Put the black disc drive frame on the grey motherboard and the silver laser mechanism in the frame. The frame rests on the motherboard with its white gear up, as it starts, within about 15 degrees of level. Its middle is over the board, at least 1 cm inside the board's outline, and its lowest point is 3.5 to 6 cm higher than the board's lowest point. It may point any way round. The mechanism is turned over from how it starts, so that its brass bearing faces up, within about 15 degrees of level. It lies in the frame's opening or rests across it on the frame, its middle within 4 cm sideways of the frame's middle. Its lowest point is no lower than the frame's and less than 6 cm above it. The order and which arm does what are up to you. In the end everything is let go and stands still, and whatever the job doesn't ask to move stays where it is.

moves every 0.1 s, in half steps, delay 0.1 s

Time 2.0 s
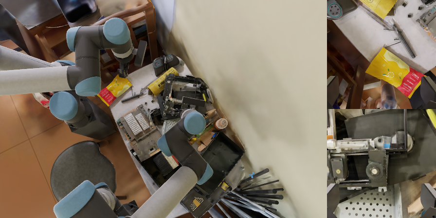C579 R526795302497595530598508484085 L464757345499600499479499402085

R493506505
R495506503
R496504501
R498502500
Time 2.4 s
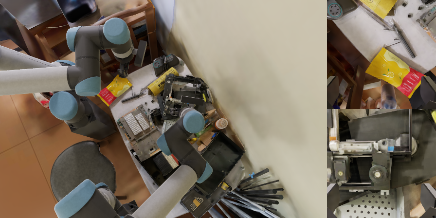C579 R525796303497595530599508486085 L464757345499600499479499402085

hold
hold
hold
R500512502500500500461
R499522506500500500461
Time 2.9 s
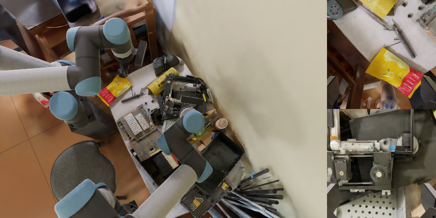C579 R525797303497595530599508486085 L464757345499600499479499402085

R498534510500498500461
R496540511
R496542511500498500474
R496542509500498500488
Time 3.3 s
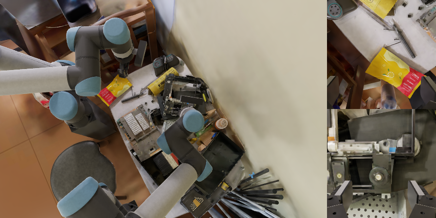C579 R525800305496595530599508486052 L464757345499600499479499402085

R496540509
R496536507
R496534507
R497530505
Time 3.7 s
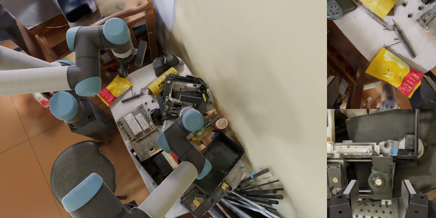C579 R525804306496595530599508487046 L464757345499600499479499402085

R495526505
R495524503
R495522503
R497520504
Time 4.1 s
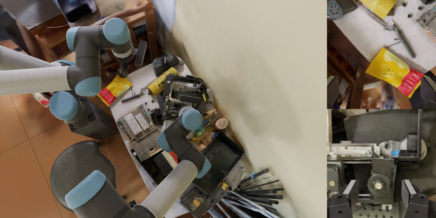C579 R525807307496595530599508487046 L464757345499600499479499402085

R497520504
R497518504
R498518502
R498516502498500502500
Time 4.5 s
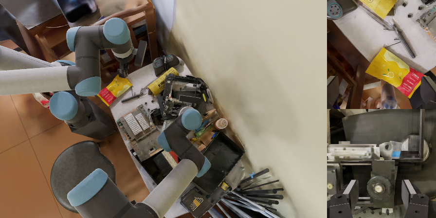C579 R524809307496595530599508487046 L464757345499600499479499402085

R498514502
R498514502
R498510502
R498508502
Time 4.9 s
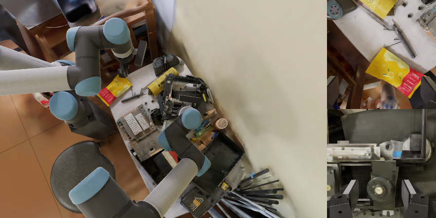C579 R524811308496596529599508487046 L464757345499600499479499402085

R500508502
R500506502
R500508502
R500508502
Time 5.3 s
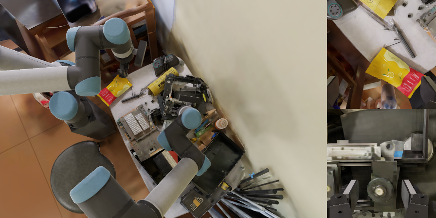C579 R524812308496596529599509487046 L464757345499600499479499402085

R500508502
R500508502
R500508502
R500510502
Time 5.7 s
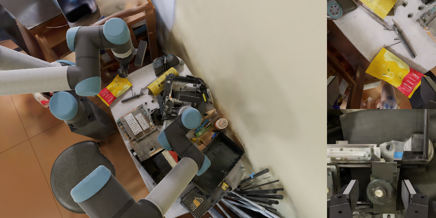C579 R524812308496596529599508487046 L464757345499600499479499402085

R500508502
R500506502
R500504500
R500502500500500500460
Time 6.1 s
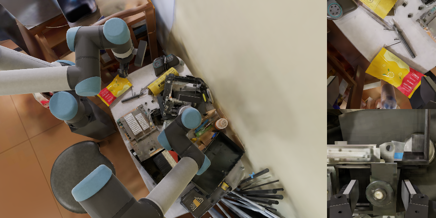C579 R524813308496596529599508487046 L464757345499600499479499402085

R500502500500500500460
R498502500500500500460
hold
R498500500500500500466
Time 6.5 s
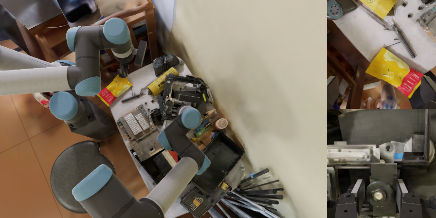C579 R524813308496596529599508487034 L464757345499600499479499402085

R498500500500500500472
R498500498500500500472
R498500498500500500472
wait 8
R502478492
R501454486
R505420466509498506490
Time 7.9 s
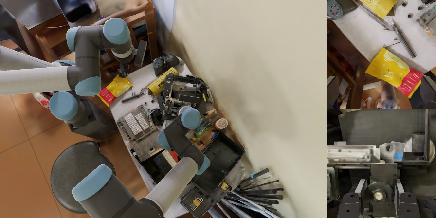C579 R524813308496596529599508487028 L464757345499600499479499402085

R508392449518496512490
R511390435533492519490
R510398427544490525490
R509412422551488531490
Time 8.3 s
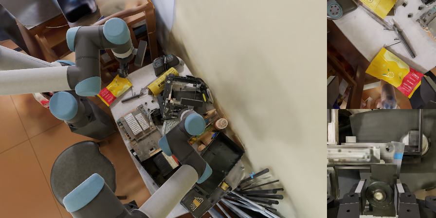C579 R524804304492594533599512489028 L464757345499600499479499402085

R510420420555486531490
R510426420557486534490
R510426420558486534490
R510428418558488534490
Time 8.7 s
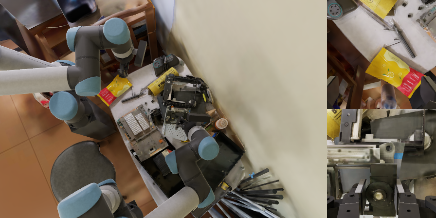C579 R524795295478584550596527498028 L464757345499600499479499402085

R512428419560488534490
R512426419560488534490
R512426419560488534490
R514426419561488532490
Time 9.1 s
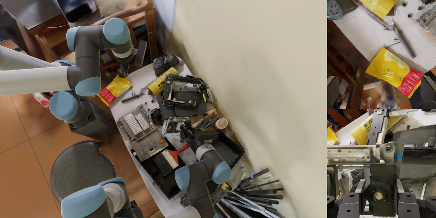C579 R525786284460562567590542514028 L464757345499600499479499402085

R516424418561490532490
R516424418559490532490
R516424418558490534490
R516426418558490534490
